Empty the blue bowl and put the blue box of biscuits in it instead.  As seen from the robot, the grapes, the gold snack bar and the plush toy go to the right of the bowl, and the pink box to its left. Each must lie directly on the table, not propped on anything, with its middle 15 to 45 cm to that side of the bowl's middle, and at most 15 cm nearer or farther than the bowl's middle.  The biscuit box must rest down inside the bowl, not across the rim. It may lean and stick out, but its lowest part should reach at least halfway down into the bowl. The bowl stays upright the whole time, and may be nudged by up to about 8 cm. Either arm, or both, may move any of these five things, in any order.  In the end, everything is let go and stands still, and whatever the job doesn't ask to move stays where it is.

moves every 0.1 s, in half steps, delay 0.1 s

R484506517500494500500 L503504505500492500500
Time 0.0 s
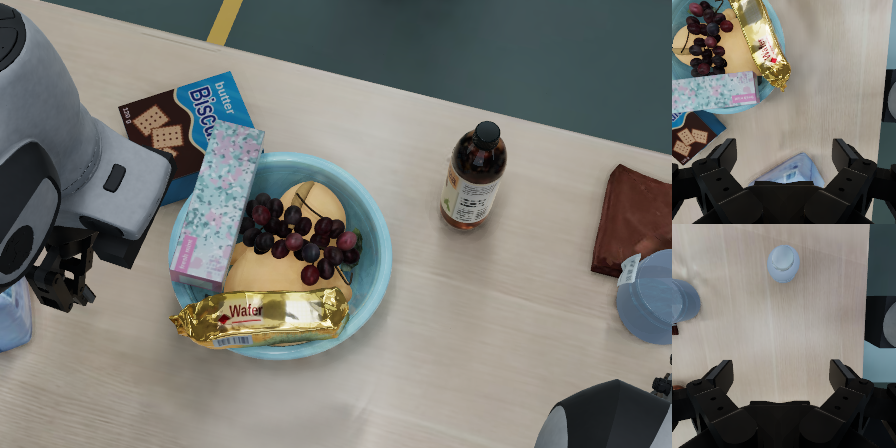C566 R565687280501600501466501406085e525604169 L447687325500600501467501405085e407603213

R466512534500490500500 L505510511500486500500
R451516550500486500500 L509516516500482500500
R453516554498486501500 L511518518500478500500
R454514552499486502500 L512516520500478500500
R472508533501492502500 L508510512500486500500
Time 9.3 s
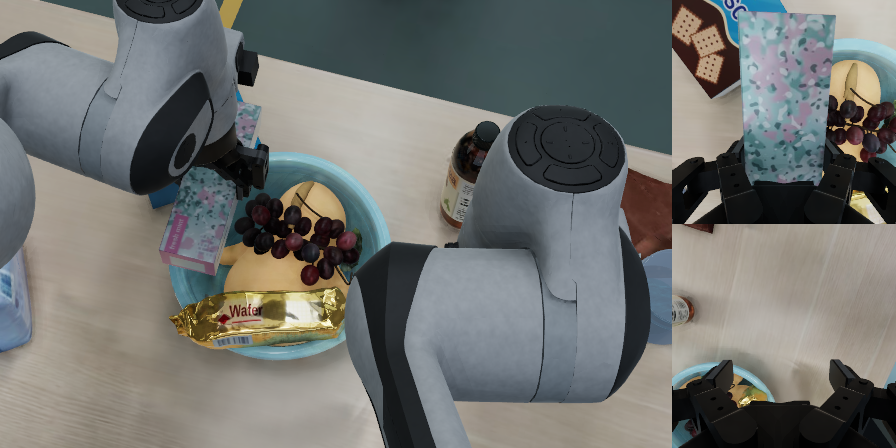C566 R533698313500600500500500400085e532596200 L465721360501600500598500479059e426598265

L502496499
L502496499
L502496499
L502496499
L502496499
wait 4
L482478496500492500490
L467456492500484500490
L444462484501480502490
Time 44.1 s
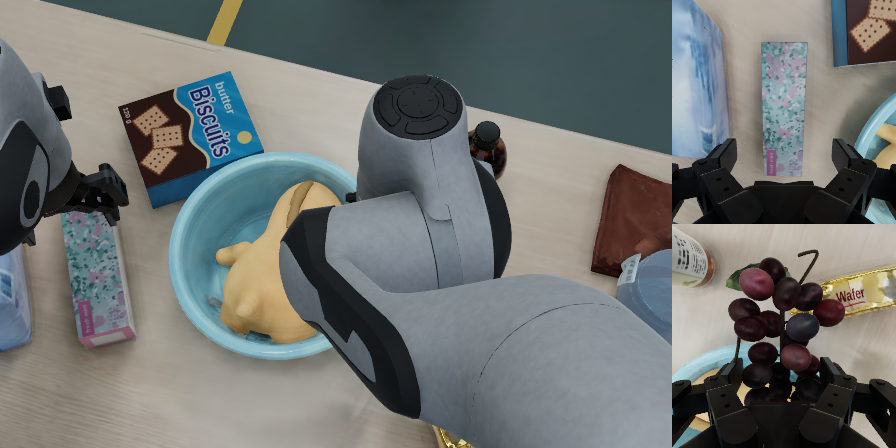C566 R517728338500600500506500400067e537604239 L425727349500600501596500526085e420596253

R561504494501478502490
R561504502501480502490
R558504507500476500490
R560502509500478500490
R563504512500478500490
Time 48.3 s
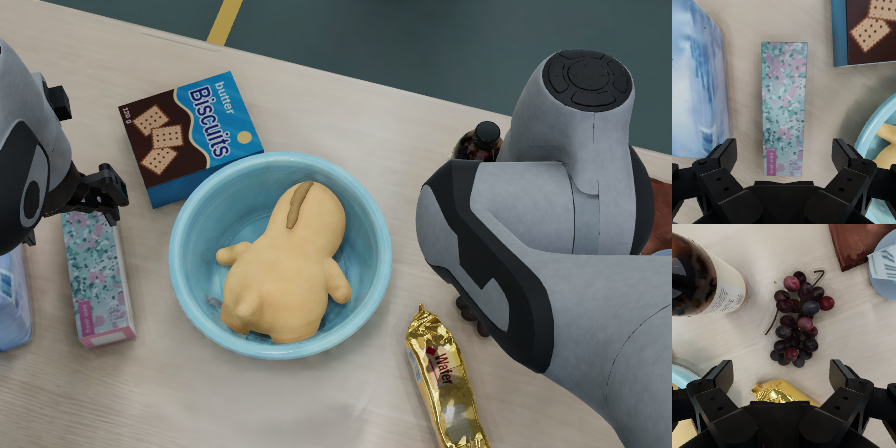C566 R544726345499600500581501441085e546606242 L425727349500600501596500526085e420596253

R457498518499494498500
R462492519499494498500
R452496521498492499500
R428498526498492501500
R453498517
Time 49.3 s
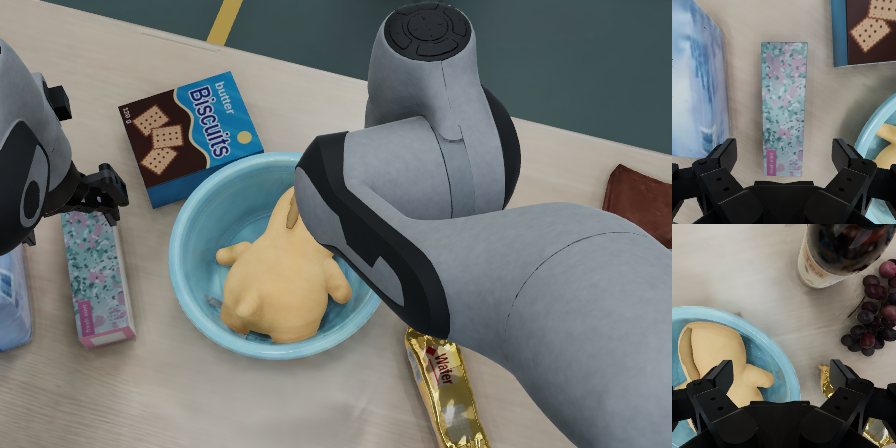C566 R515725355499600500588501453085e540611251 L425727349500600501596500526085e420596253

R452502521499492498500
R426502526500490500500
R453500517
R467510517499496498500
R465520518499492498500
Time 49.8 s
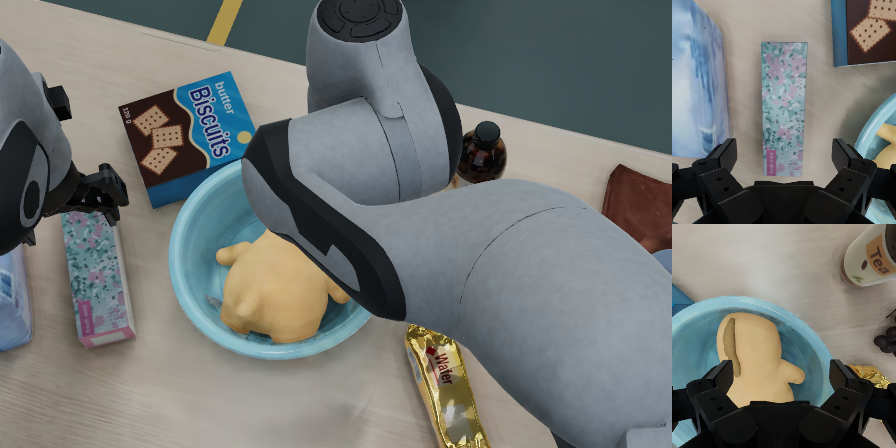C566 R503726360499600500591501459085e537616257 L425727349500600501596500526085e420596253

R451526519499492498500
R462518514499496498500
R483508513
R486510510499498498500
R488514508
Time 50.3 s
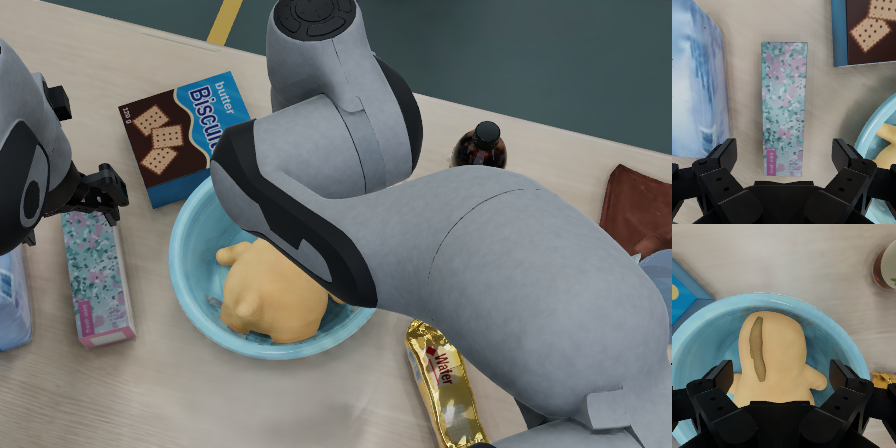C566 R494731363499600500593500463085e535620262 L425727349500600501596500526085e420596253

R487514506500498500500
R491510506
R493508506500498500500
R491510506
R489510507499498498500
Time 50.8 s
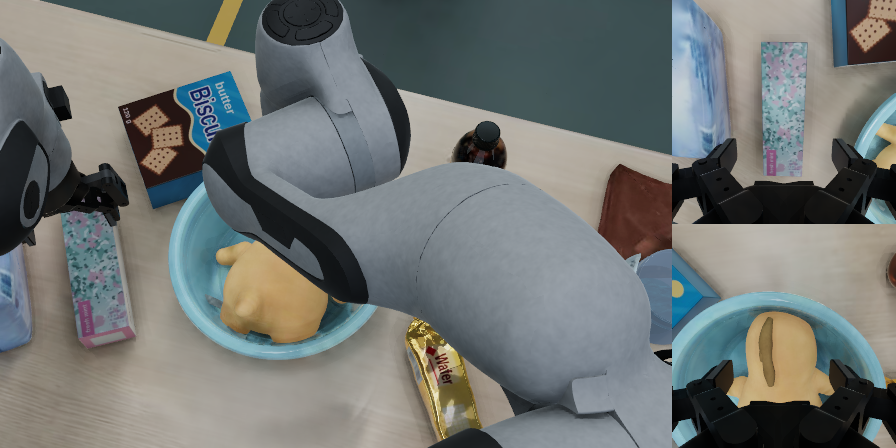C566 R491734364499600499594501465085e534622264 L425727349500600501596500526085e420596253

R493506506
R499502502
hold
hold
hold
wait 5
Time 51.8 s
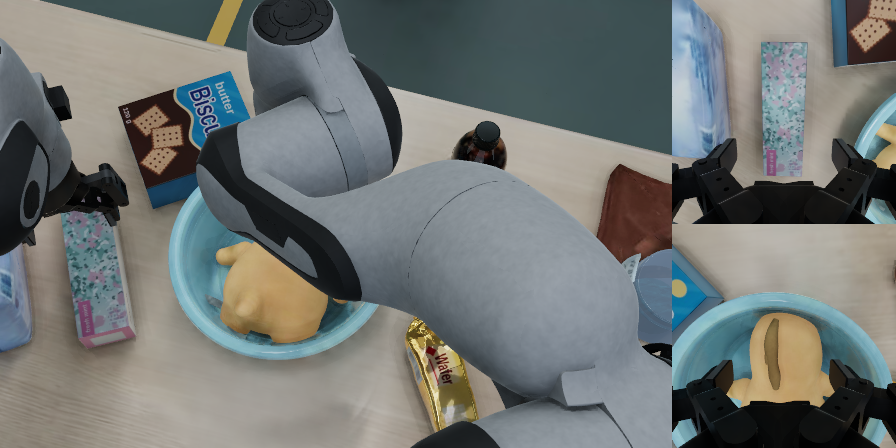C566 R490735365500600499594500465085e534624265 L425727349500600501596500526085e420596253

R500506500
R500512500
R498518499
R498514501
R498512501
R499512502
R498518501500498500500
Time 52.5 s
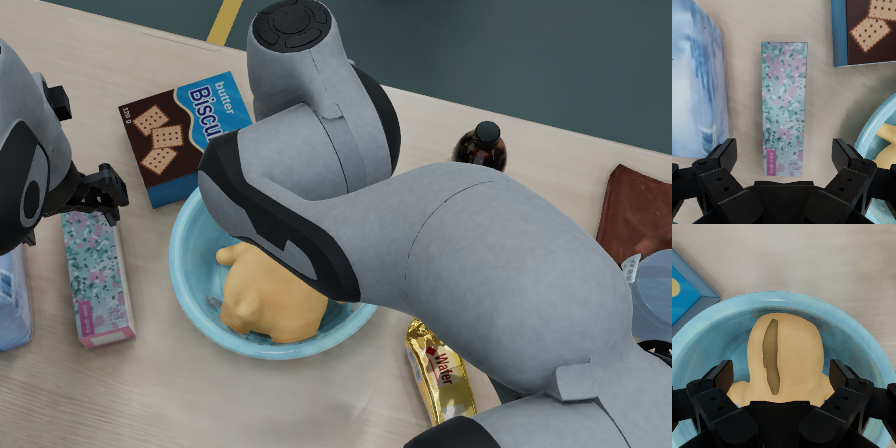C566 R490738364500600499594500465085e533625266 L425727349500600501596500526085e420596253

R498516501
R499512502
R499512502
R499516502
R499514502
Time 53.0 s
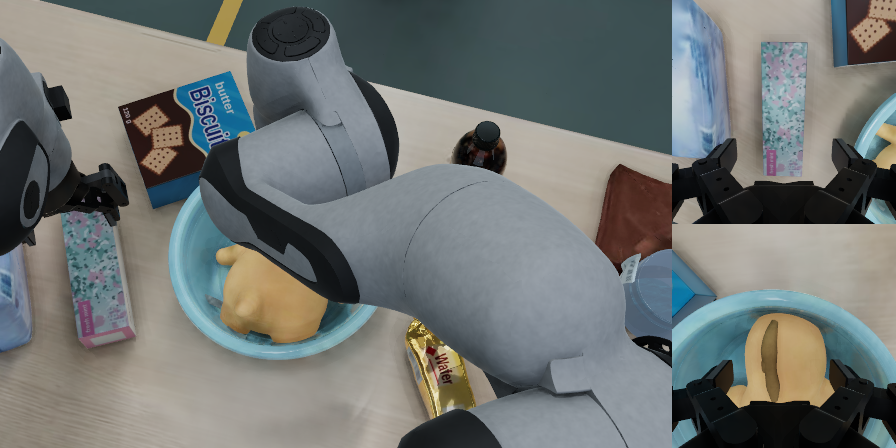C566 R490741364500600499594499466085e533626267 L425727349500600501596500526085e420596253

R499512502
R499512502
R499518502
R499516502
R499512502
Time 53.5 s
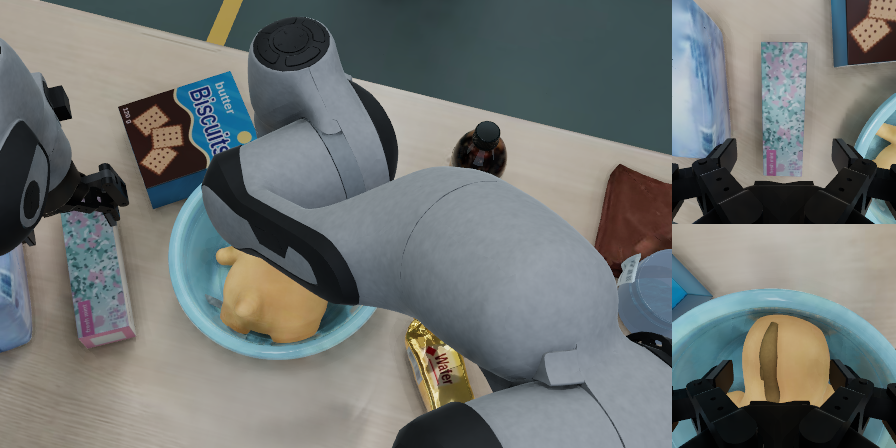C566 R490745364500600499594499466085e533628268 L425727349500600501596500526085e420596253

R499512502
R499516502
R499514502
R499512502
R499512502
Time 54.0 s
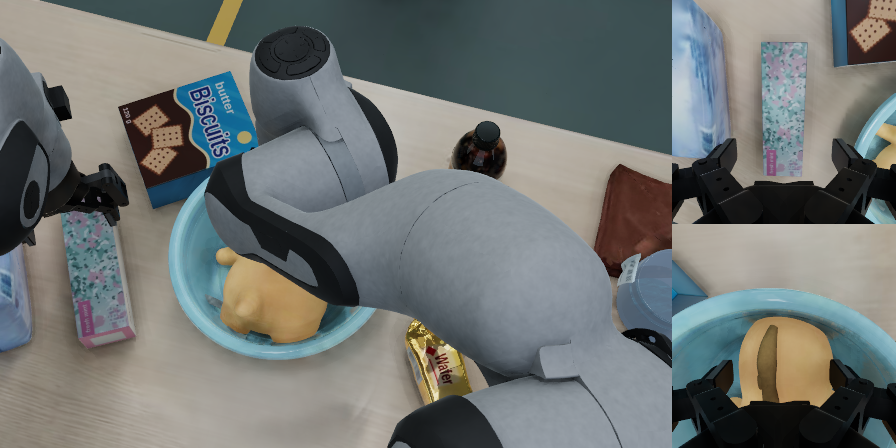C566 R490748364500600499594499466085e533629269 L425727349500600501596500526085e420596253

R499516502
R499516502
R499512502
R499512502
R499516502
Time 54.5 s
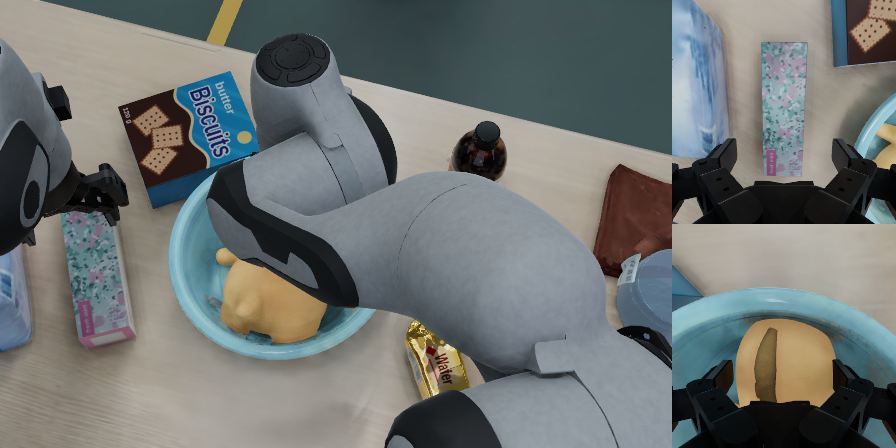C566 R490751364500600499594499466085e533631270 L425727349500600501596500526085e420596253

R499514502
R499508502
hold
hold
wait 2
R500502500502500501460
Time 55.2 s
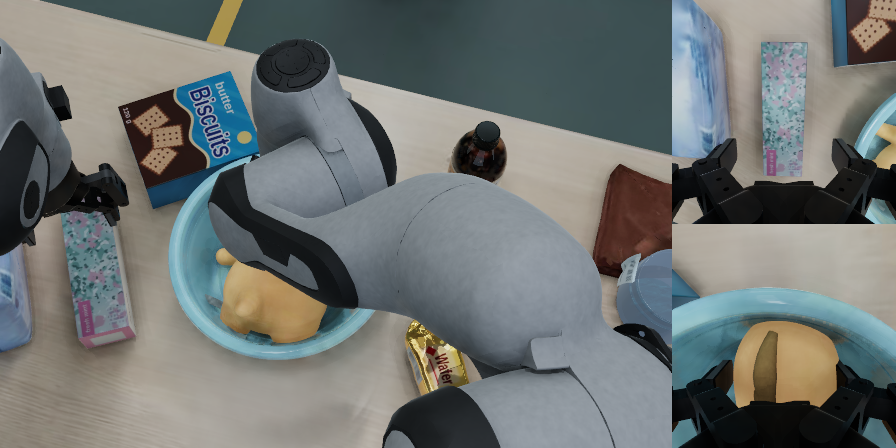C566 R490753364500600499594499466085e533632271 L425727349500600501596500526085e420596253

R500500500501500502460
R501500498500500500460
R501500498500500500460
R499500498500500500460
R499500498500500500460
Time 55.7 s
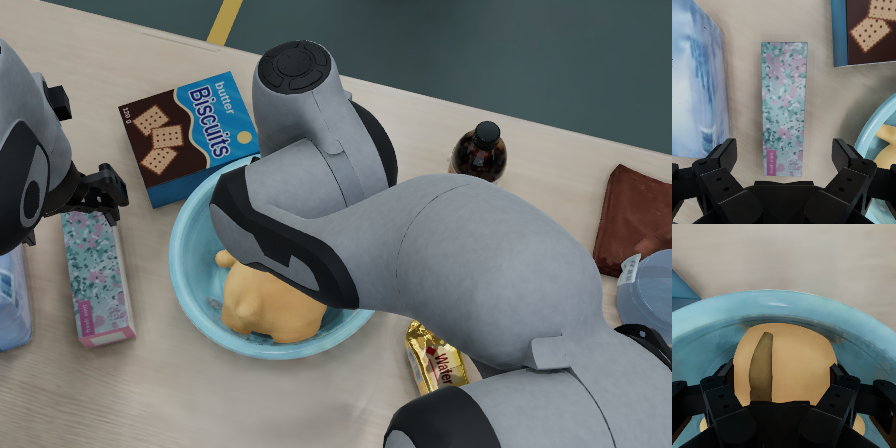C566 R490753365500600500594500466071e533631271 L425727349500600501596500526085e420596253

R499500498500500500460
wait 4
R499480498
R499460498
R499430498
R501414498
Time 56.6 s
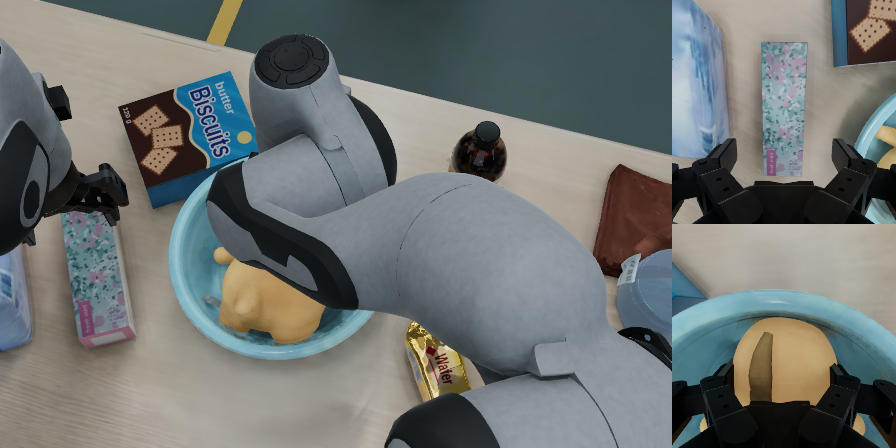C566 R489745365500600500594500466071e533628268 L425727349500600501596500526085e420596253

R502414499
R501418498
R499438498
R499452498
R500480500
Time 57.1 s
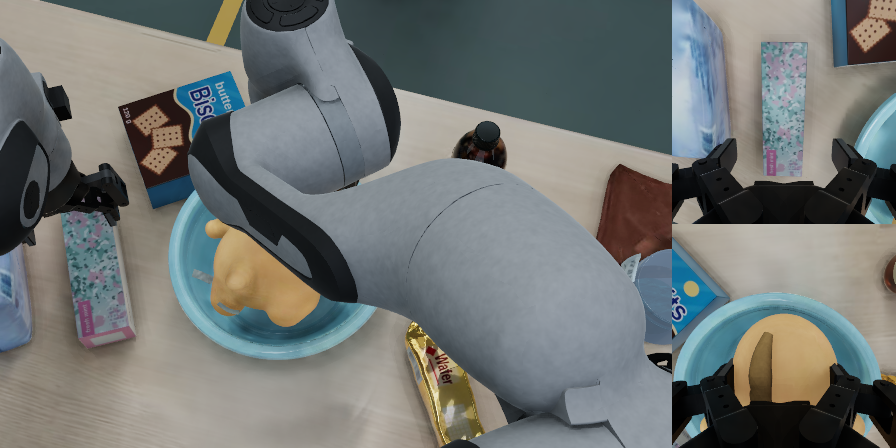C566 R490726364500600500594500466071e533621262 L425727349500600501596500526085e420596253

R500494500
hold
hold
hold
hold
R518484491
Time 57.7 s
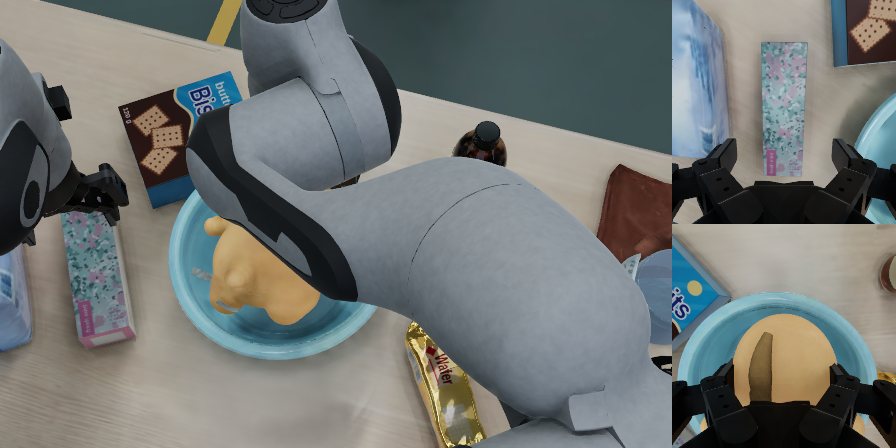C566 R490726364500600500594500466071e534619260 L425727349500600501596500526085e420596253

R537472482
R556466470500498500490
R557472466
R555480464
R530490480
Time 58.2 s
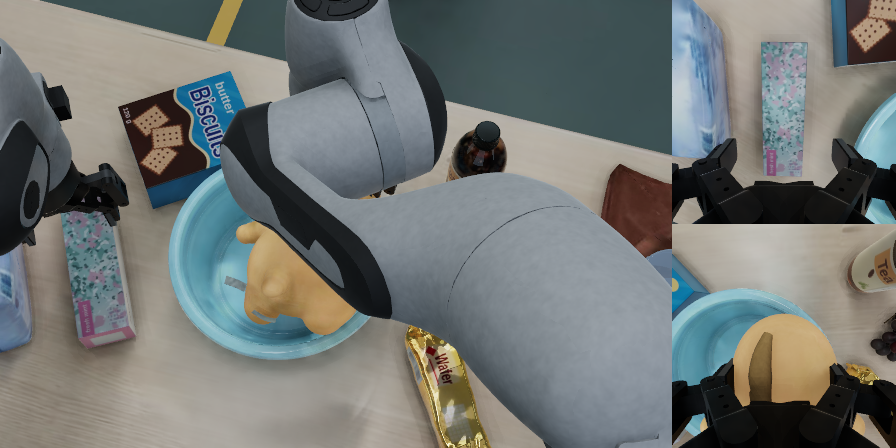C566 R503719358500600500594500467071e537613253 L425727349500600501596500526085e420596253

R534498478500498500490
R545506473
R567504465501498502490
R544498478
R533506477
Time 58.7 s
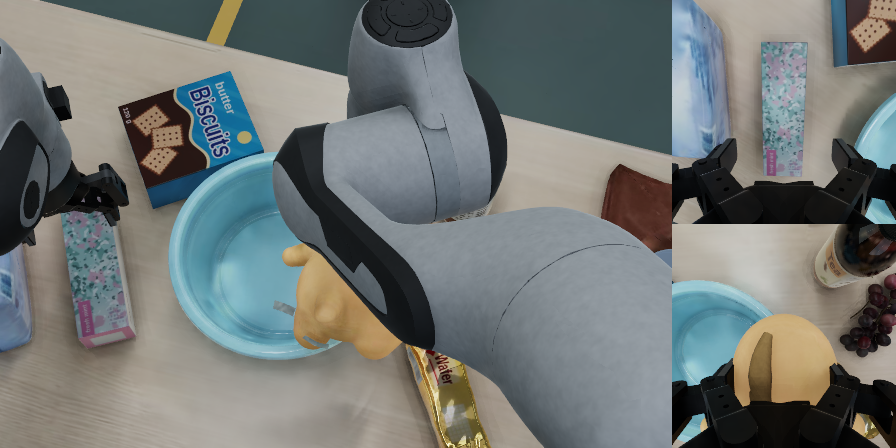C566 R515719352500600499595500468071e540608246 L425727349500600501596500526085e420596253

R540514473
R565520466500498500490
R544510480
R534510480
R541512474
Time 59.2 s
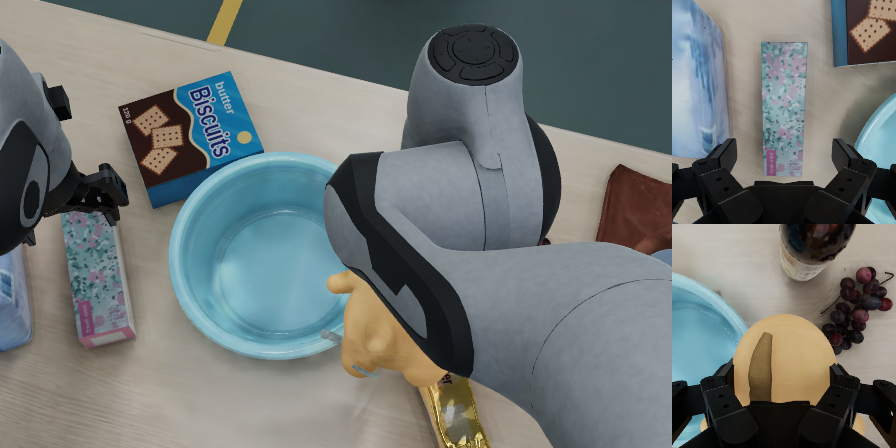C566 R525722346500600499595500469071e541605241 L425727349500600501596500526085e420596253

R567516463502498499490
R544510478
R534510478
R541512474
R565516466500498500490
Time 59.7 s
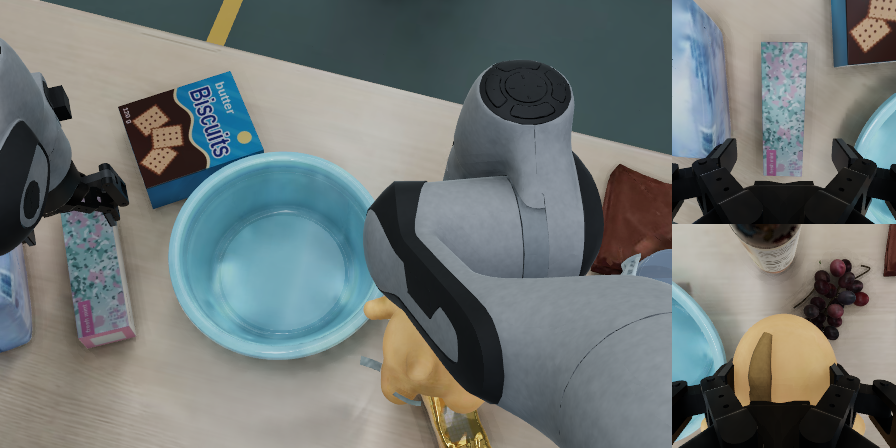C566 R538726338500600499595500470071e542603237 L425727349500600501596500526085e420596253

R544510480
R535510482
R541512476
R565518464
R544510478502498501490
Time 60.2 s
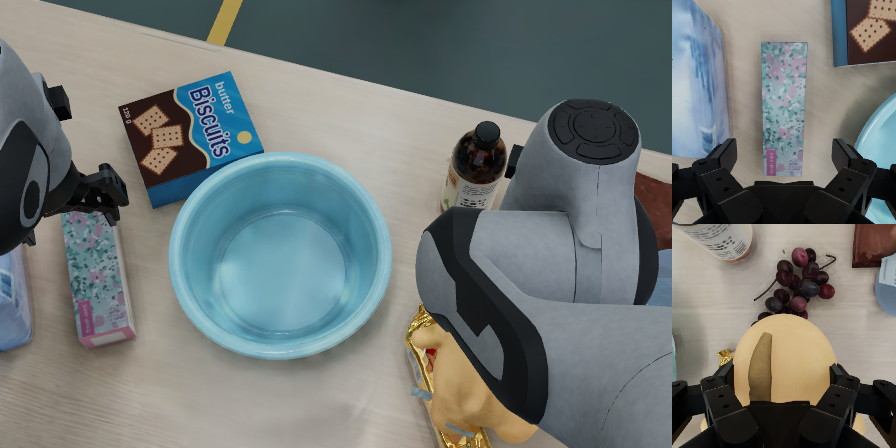C566 R553730331500600499596500471071e544602233 L425727349500600501596500526085e420596253

R534508480
R543510474
R567518463500498500490
R544512478
R533512483
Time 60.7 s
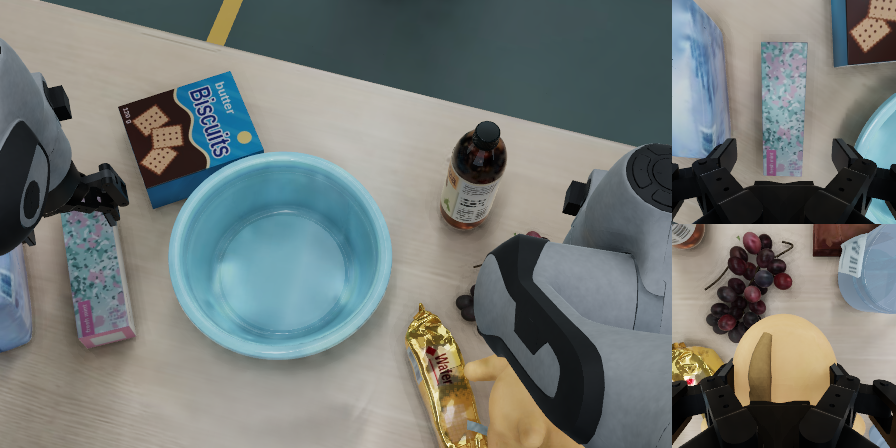C566 R565733324499600499596500473071e546601231 L425727349500600501596500526085e420596253

R540516479
R563524466502498499490
R542516480
R509532495
R497546503
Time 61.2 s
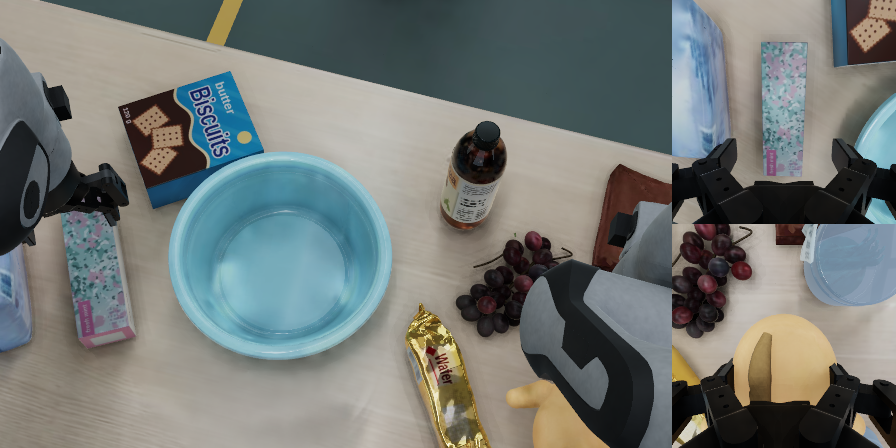C566 R574737319499600500597501474071e549602232 L425727349500600501596500526085e420596253

R506556498
R512544499
R506522500
R501518502
R502518501
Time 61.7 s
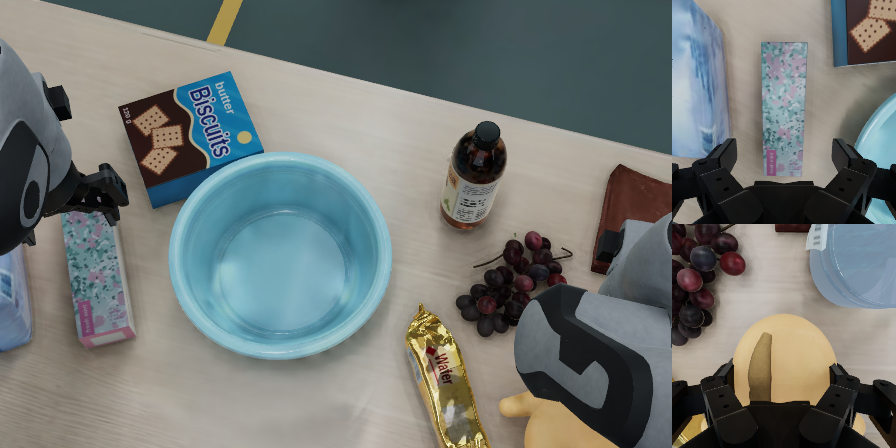C566 R575747318499600500597501474071e553605237 L425727349500600501596500526085e420596253

R502520501
R502516501
R501514504
R501514504
R503516503
